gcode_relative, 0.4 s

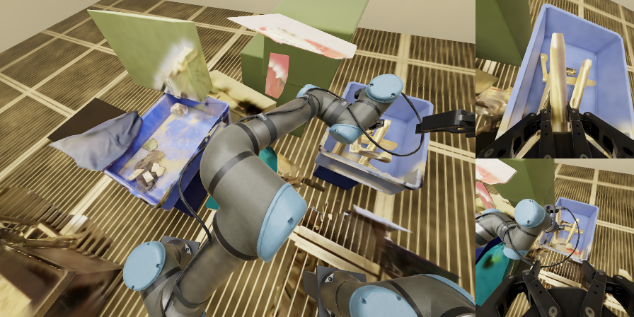R 376 -367 437, 49 -1 -87, -1 -100 0, 87. L 605 -366 158, 33 -28 -90, -18 -96 23, 31. Camera 78 2 767, 47 16 -87, 17 -98 -9

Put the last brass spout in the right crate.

T2 G91 G1 X-8.5 Y-46.6 Z-91.8 A9.5 B-5.0 C-11.9 S0.0
